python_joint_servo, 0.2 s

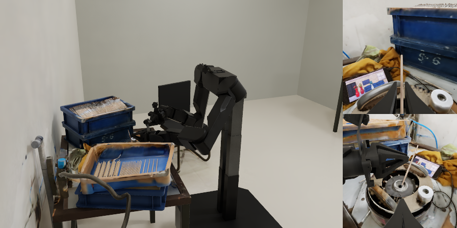R joints -6 7 13 -115 -22 21 46, 530 -43 173, 73 63 -26, 65 -76 1, 0. L joints 51 -33 -85 97 63 33 10, 641 45 153, 84 -54 -6, -54 -84 -1, 10. Torso joints 60. Base. Camera 934 1835 942, -26 -90 -34, -96 28 0
right.servo_j([-0.104, 0.130, 0.219, -2.003, -0.377, 0.370, 0.805])
right.gripper.move(0.000)
left.servo_j([0.891, -0.582, -1.483, 1.696, 1.093, 0.569, 0.179])
left.gripper.move(0.010)
torso.move(0.060)
base.move(0.000, 0.000, 0.000)

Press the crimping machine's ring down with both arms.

left.servo_j([0.925, -0.590, -1.491, 1.696, 1.106, 0.486, 0.122])
left.gripper.move(0.000)
base.move(0.000, 0.000, 0.001)
